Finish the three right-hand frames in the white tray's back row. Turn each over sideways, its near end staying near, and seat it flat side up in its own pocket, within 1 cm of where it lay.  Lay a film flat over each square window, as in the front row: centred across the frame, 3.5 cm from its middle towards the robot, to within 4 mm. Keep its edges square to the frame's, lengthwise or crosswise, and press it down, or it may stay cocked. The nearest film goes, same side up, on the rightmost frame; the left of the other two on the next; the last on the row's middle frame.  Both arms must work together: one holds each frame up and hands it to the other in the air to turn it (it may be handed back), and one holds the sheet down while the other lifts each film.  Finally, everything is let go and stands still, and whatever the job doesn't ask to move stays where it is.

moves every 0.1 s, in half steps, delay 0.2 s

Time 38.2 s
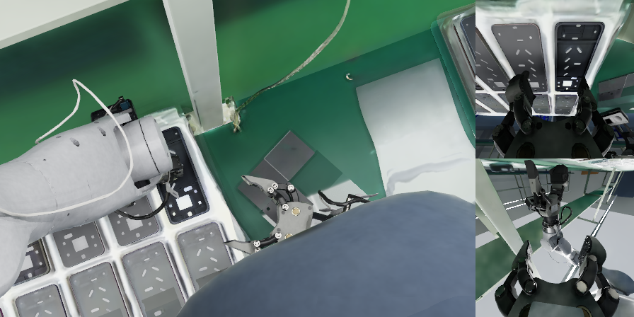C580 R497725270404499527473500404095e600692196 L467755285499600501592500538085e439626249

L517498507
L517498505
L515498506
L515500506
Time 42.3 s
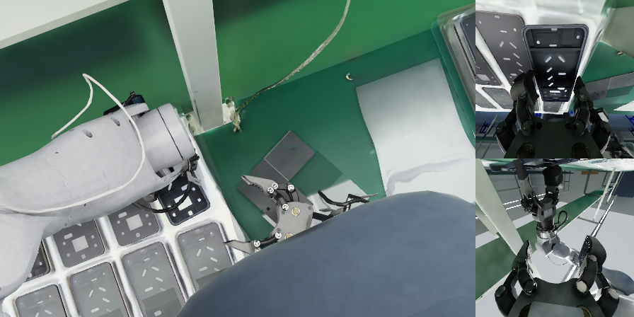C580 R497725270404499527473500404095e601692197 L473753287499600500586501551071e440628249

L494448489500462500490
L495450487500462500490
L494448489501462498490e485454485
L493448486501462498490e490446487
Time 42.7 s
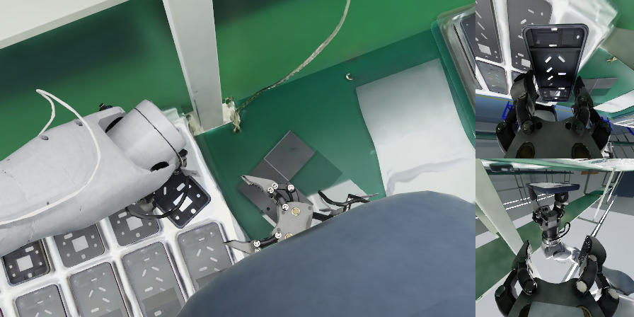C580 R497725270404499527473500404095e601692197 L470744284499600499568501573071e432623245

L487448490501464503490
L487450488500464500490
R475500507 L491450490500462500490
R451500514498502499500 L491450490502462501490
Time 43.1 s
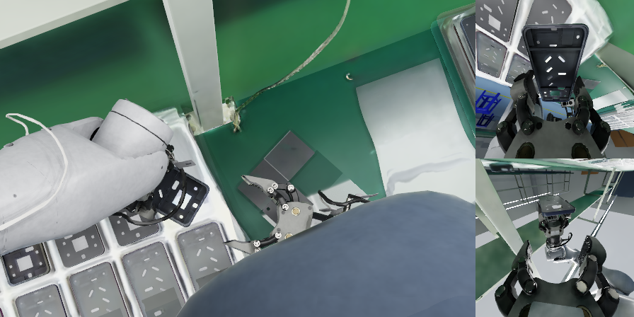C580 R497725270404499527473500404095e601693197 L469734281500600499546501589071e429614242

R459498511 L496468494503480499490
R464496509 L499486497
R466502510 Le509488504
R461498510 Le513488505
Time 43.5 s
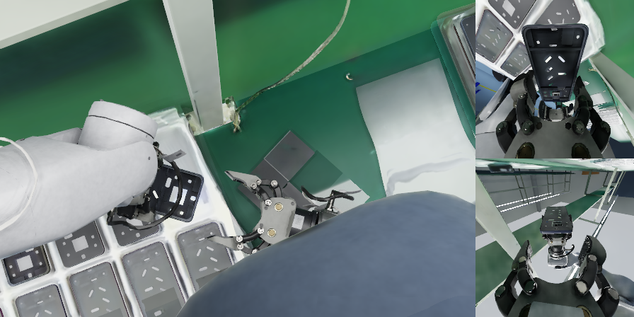C580 R490725272404500527473500404095e596695199 L467726279500600500527500596071e426608238

R468498509
R475500507
R485500505
R488500504
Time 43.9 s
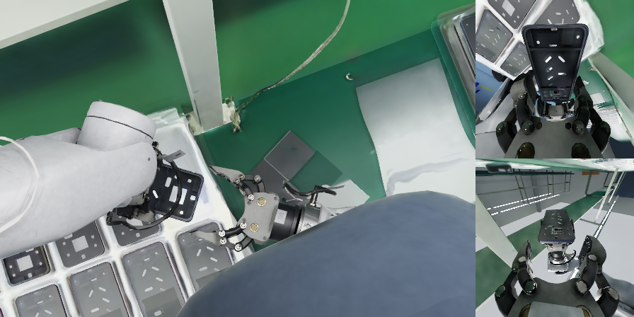C580 R484725274404500527473500404095e592696200 L467726279500600500527500596071e427607238

R486500503
R484502502
R484502502
R488502502
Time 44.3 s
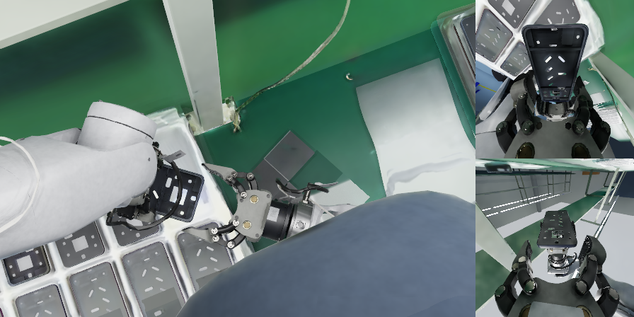C580 R482725275404500527473500404095e590697201 L467726279500600500527500596071e427607238

R490500502
R493500501
R496500500500500500460
R498502499500500500460
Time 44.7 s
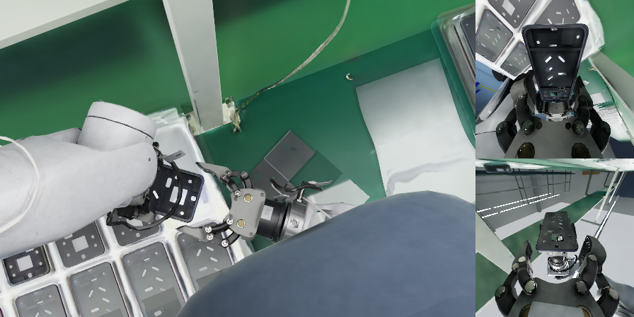C580 R479725275404499527473500404095e588698202 L467726279500600500527500596071e427607239

R498502499500500500460
R500502500500500500460
R500502500500500500460
R500502500500500500460
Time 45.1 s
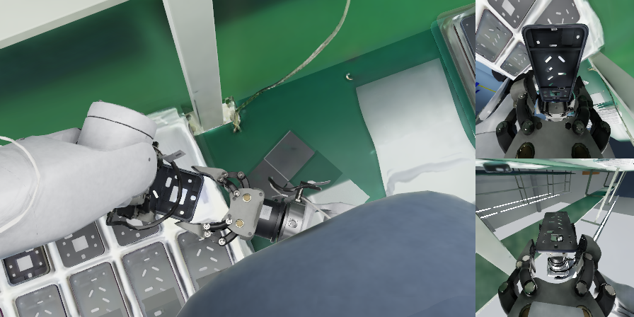C580 R479725275404499527473500404081e588698202 L467726279500600500527500596071e427607239

L500500500498500499530
L500500500498500499530
L499500502500500500526
L499500502502498501507
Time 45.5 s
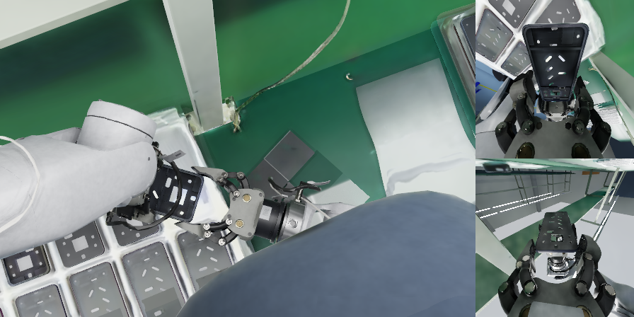C580 R479725275404499527473500404081e588698202 L467726279500600500527500596073e427607239

hold
hold
hold
R500498500544500488490
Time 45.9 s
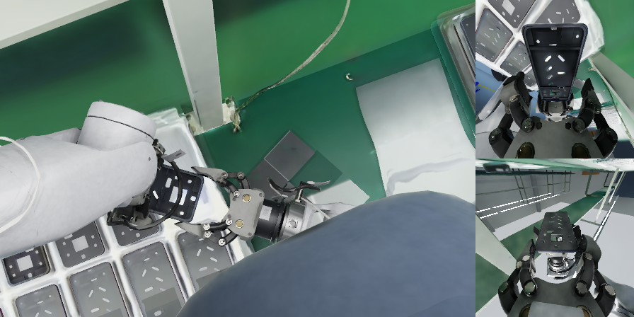C580 R479725275404499527473500404081e589698203 L467726279500600500527500596100e427607239

R500498500586500475490
R500498494601496470490 Le509494504
R499498493603496471490 Le509494504
R499498493603496471490
R500500494601496470490
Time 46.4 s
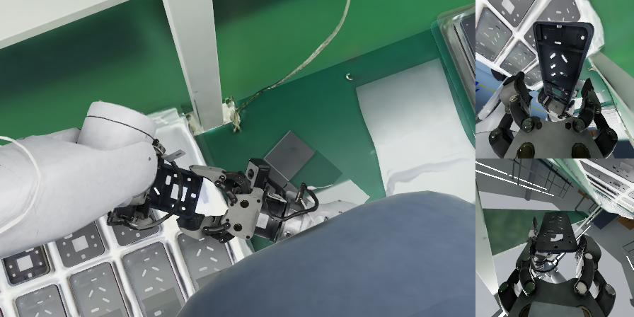C580 R479725276404500529477558422081e594699208 L467726279500600500526500596100e428606239

R502502496601498470490e519500521
R501498498601498470490e513500516
R499498497600498472490
R501496498600498472490
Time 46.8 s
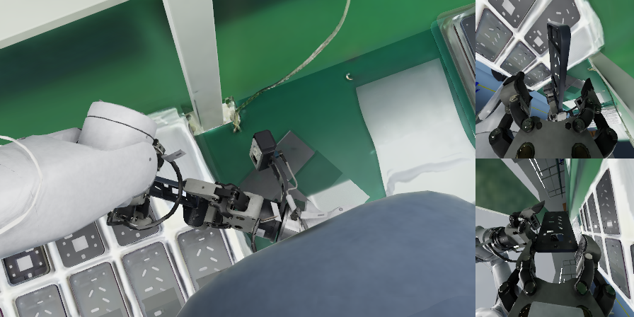C580 R479726276404500527496599485081e600699214 L467726279500600500526500596100e428606239

R501500498600498472490
R502498496602498473490
R501498498602500473490
R501500498600500472490e510498513
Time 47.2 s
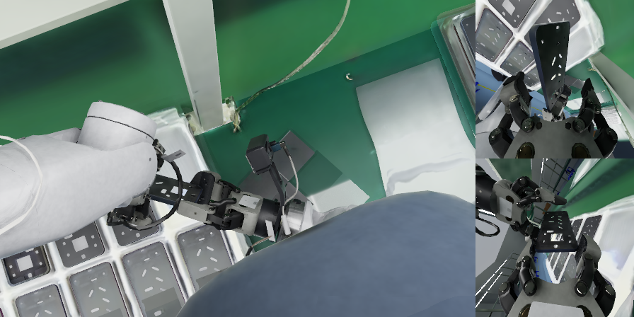C580 R479725276404500527516581556081e602699218 L467726279500600500526500596100e428606239

R499500497601498470490e511498515
R501500498600500472490
R501498498558500485490
R502500496515498495490
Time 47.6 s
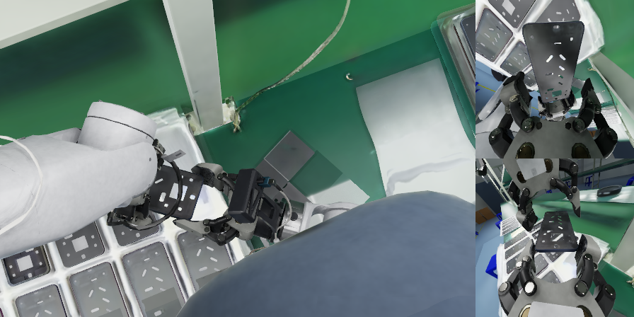C580 R479725276404500528527516595081e604699221 L467726279500600500526500596100e428606239

hold
hold
hold
hold
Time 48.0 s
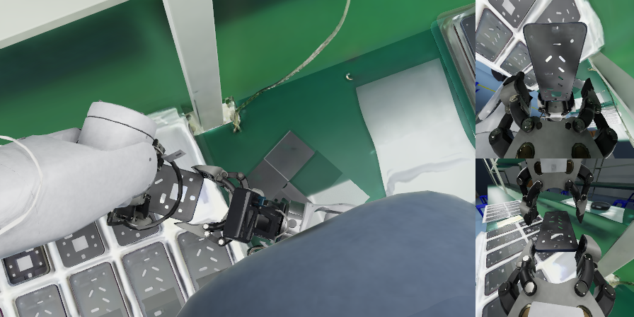C580 R479725276404500527527500596081e605699222 L467726279500600500526500596100e428606239

L500504500500500500493
L500508500500500500493
L500508500497502501460
L499504502499500502460
L498500504500500500460
L497500501500500500460
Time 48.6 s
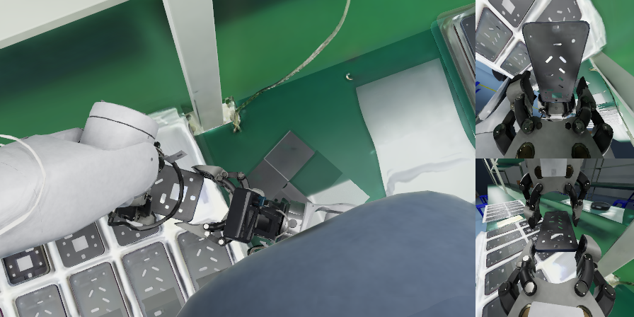C580 R479725276404500527527500596081e605699223 L467727279500600499527501596077e429606239

L497500501500500500460
L497500501500500500460
R500500500500500500516
R500500500500500500516
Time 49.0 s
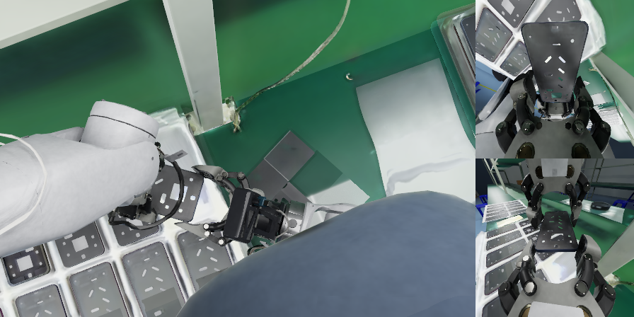C580 R479725276404500527527499596081e605699223 L467727279500600499527501596072e429606240

R500500500500500500514
hold
hold
hold
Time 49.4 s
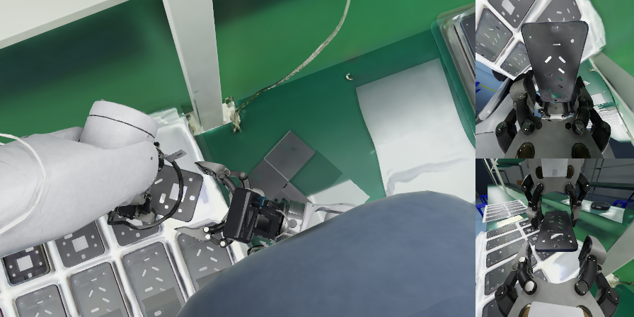C580 R479725276404500527527499596095e606698222 L467727279500600499527501596072e429607240

hold
R527500492
R556500484
R566506482
R567506480 L503508503500508500490
R571504480 L504514506500516500490
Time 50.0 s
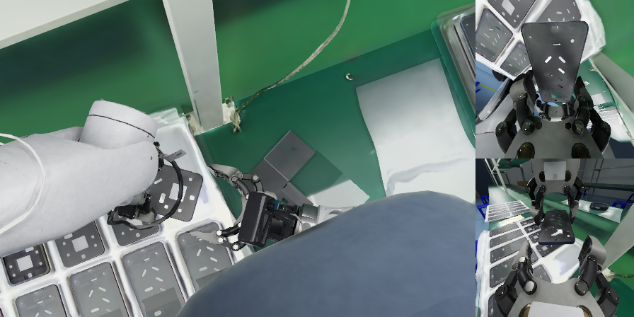C580 R484724274404499527527499596095e610697222 L467727279500600499527501596072e429607239

R557506482 L507514505500514500490
R528506490540500486500 L510520506500524500490
R508502497581500477500 L513530512502536501490
R500500496593498474500 L513536512500538500490
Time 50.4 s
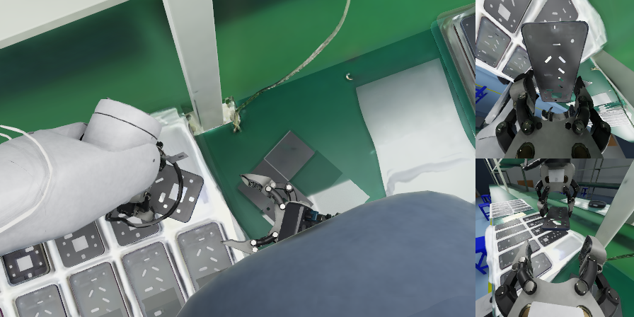C580 R497725271404500527527493596095e620691220 L467730280500600500537501593072e430609241

R499500497593500474500 L513536510500538500490e531516524
R501502498596500472500 L513536512500538500490e536512523
R501502498596498472500 L510534513501540503490
R500502500594498472500 L510536513501538503490
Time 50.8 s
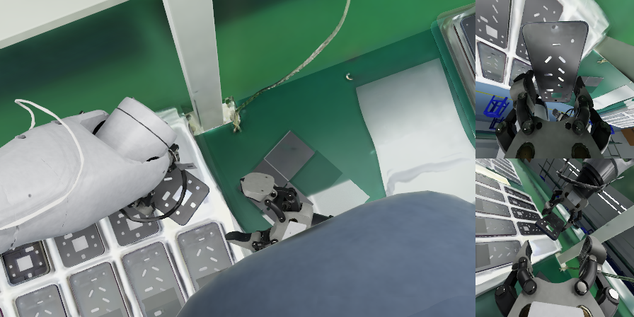C580 R497725271404500528520430569095e622690223 L470736283500600500561500579072e433613244

R500502500593500474500 L511536511500538500490
R524520504554490475460 L511536511500538500490
R547542506511484472460 L508534512499538502490
R542532509502488479460 L508522506499524502490
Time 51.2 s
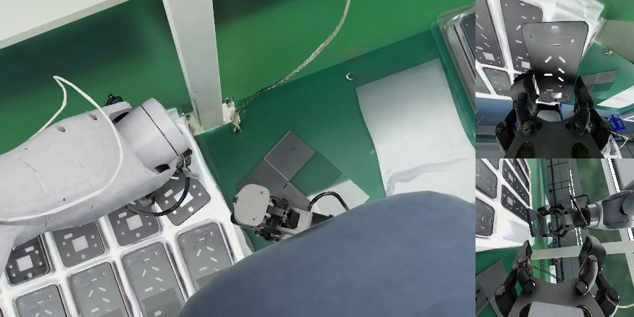C580 R497725270403501526502401511090e624689226 L472743286500600501581500559072e439617248

R542528509502488479460e534468544 L507524505500520500490
R552538506500482474460e539460553 L506532507500528500490
R543532507502486479461 L505526504499520502490
R542530509502486479477 L504538502500506500490
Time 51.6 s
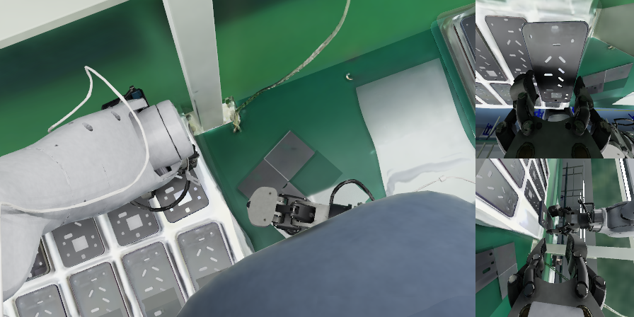C580 R506733271403517517484402509030e630683233 L473748288499600502591500542072e444620251

R549538507502482475494 L504556502
R540530512501488481500 L502548494
R543532511502488479500 L504534495
R553542509501484472500 L504530502
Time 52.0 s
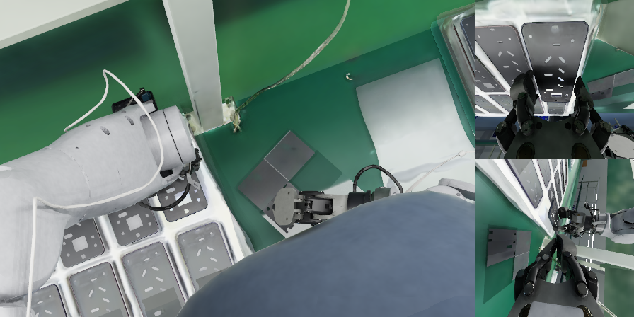C580 R515739272405532506469405505000e635677240 L474757288499600501593500537072e447627252

R543532511502488479500 L503524499
R542530513501488481500e509476532 L503518499
R553542509500484474500e507474535 L502514501
R543534511502488479500 L503510499
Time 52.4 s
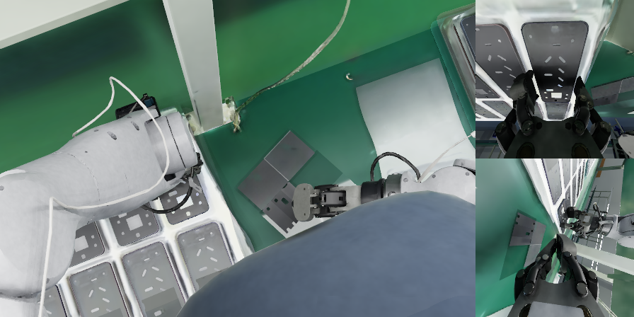C580 R522745274410544499456410502000e637673244 L474762288499600501593500537072e448632252

R543532511502488479500 L505506498
R553542507500482474500 L504506500
R543532511502488479500 L504504500
R542530513502488479500 L503502499500502500515
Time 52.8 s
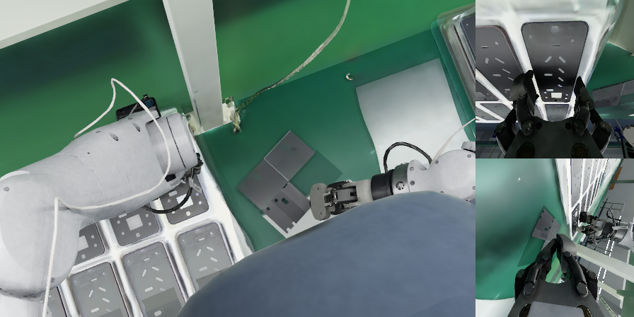C580 R532753274420559488441419496000e638670250 L474764288499600501593500537072e449633252

R553540509500484474500 L503500499500502500515
R540532512499490480500 L503500499500502500513
R516512509500496494500e499490519
Re500490515
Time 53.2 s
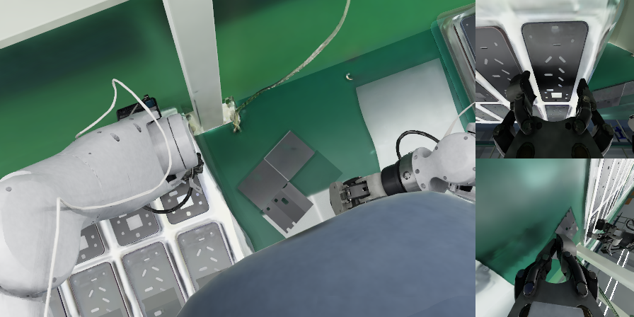C580 R541760276432571481430429489000e638668253 L474764288499600502593500537084e449634252

R506502502 L503484499
R503502503 L502468501
L514460482500494500484e474470494
L526460459500486500484e465470490
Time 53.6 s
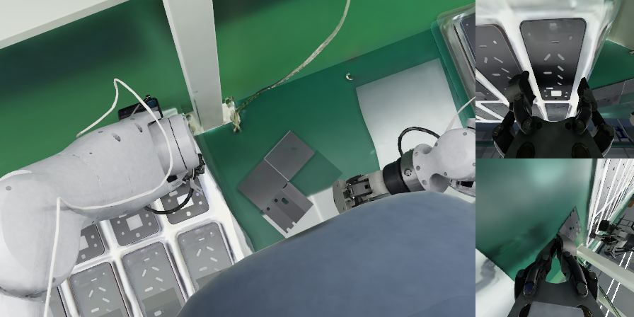C580 R542761276433572480429430488000e638667255 L474762288499600501593500536086e448632252

L537464448499486497490
L537472446498488499500
Re499490513 L539480442498488499500
Re500490515 L541486441499488497500
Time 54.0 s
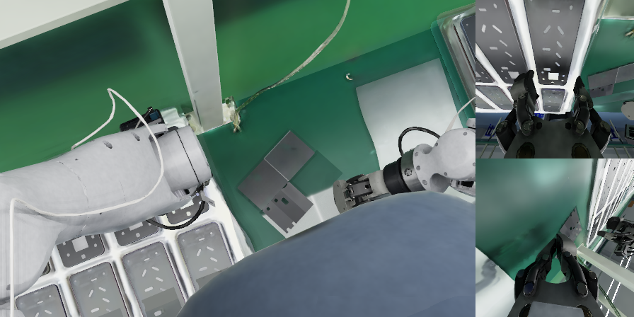C580 R542761276433572480429431488000e638667255 L479755280498600502590501544071e444627251

L554494459499486497500
L565500473498484499500
L567502480498488499500
L570504494498488499500
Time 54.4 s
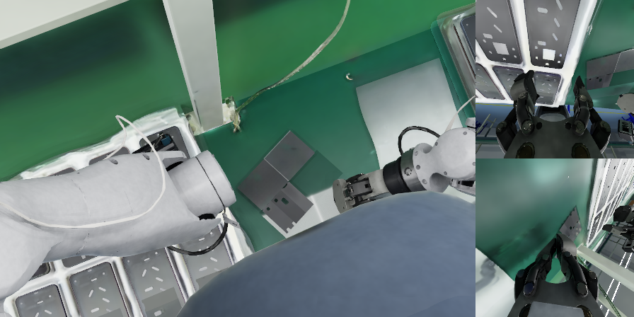C580 R542761277433572481429431488000e637666257 L485753272498600501586501552071e442627250

L570508507498488499500
L571508512499488497500e553520513
L569514511500488500500e556524510
Re500492511 L566518512500488500500
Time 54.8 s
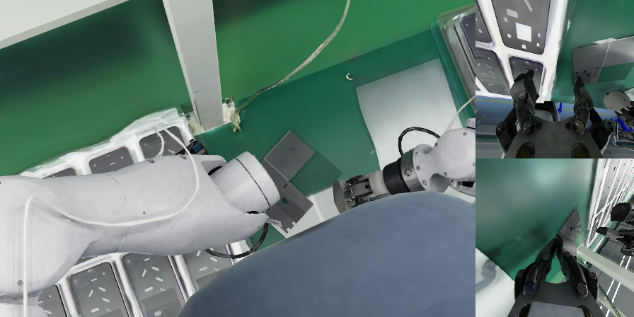C580 R542761276433572480429431488000e637666257 L499754271498600500580501559071e449632252

Re499490513 L564518507498488499500
L539510505500492500500
L533510505500494500500
L530514506
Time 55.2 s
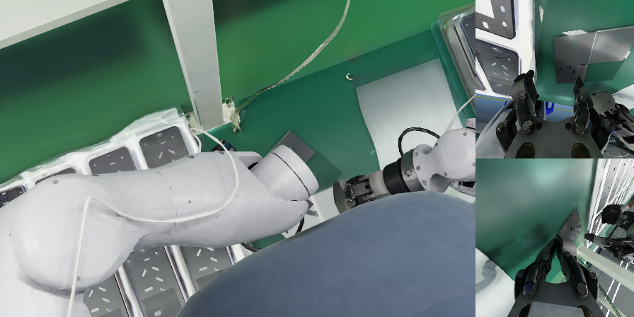C580 R542761276433572480429431488000e637665258 L513757273499600499574502567071e460638254

L531514504500496500500
L524510504498494499500
L520508504e507524494
L516506502500496500500e502524494
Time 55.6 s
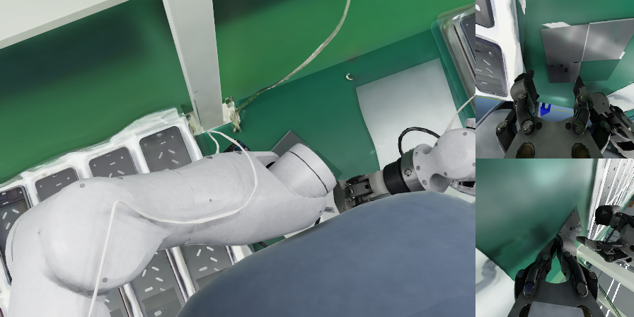C580 R542761276433572480429431488000e637665258 L518760274498600499572502569071e464642254

L517506501
L513506501
L514506502500496500500
Re500492511 L513506501
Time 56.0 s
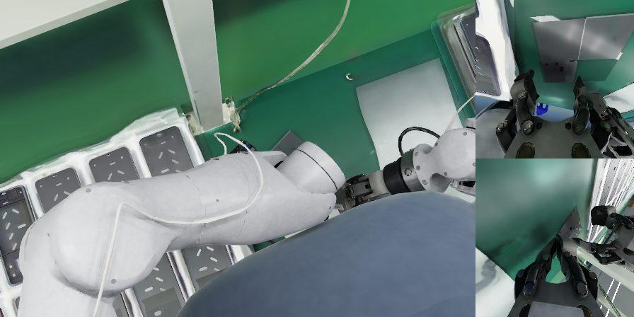C580 R542761276433572480429431488000e637665258 L521761274498600499571502571071e466645253

Re500492511 L508504501
hold
hold
hold
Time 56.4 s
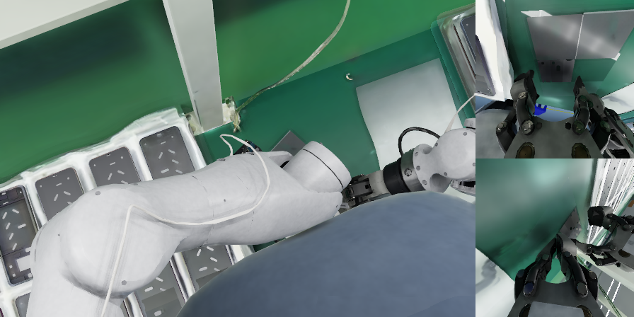C580 R542761276433572480429431488000e637664260 L523762275498600499569502572071e468647252

hold
hold
hold
hold
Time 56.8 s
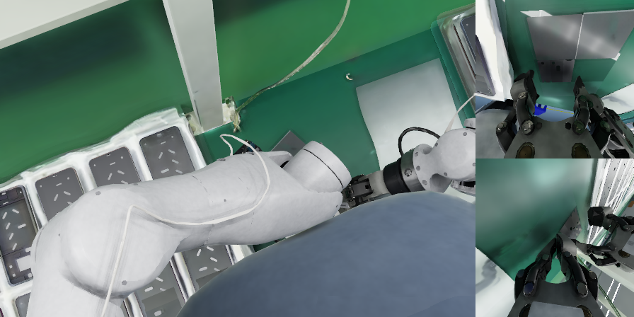C580 R542761276433572480429431488000e637664260 L523762275498600499569502572071e468647252

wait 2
R500512500 L503510499500498500500
R499526502 L503520499500496500500
R498520499 L501518498
R496516498 L497514501
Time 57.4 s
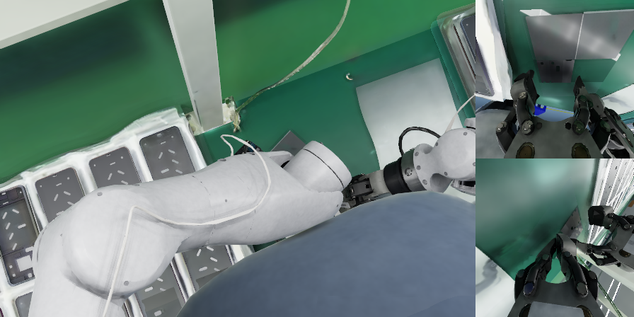C580 R542761277433572481429431488000e637664260 L523762275499600499569502572071e468648252

R496518498 L499516502
R499514497 L499512502e494520493
R497508497 L500508500e492518494
R499508497 L500508500
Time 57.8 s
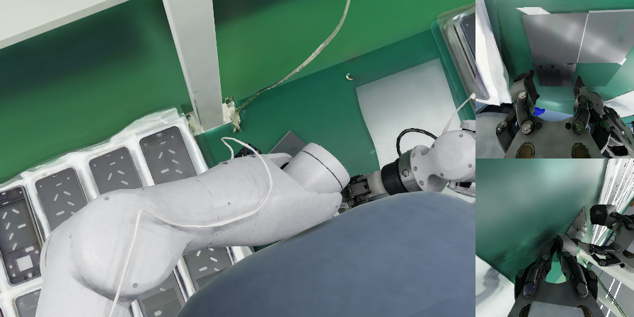C580 R542766277433572481429431488000e635667260 L524766275498600499568502573071e469650251

R502508496 L496508498
R505510493e499496508 L494508498
R508514490e499494508 L494504498
R513516490 L494504498
